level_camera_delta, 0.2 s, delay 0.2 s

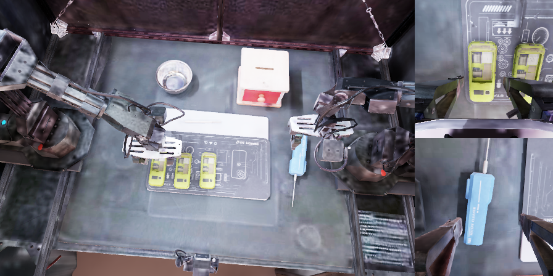R 283 742 269, -5 96 -26, -100 -5 4, 63. L -131 810 245, 0 100 0, 100 0 -5, 55. Camera 865, 2 93 37, 100 -2 0

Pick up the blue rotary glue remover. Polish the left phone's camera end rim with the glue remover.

R505516504500505500501 L499505489499500500507
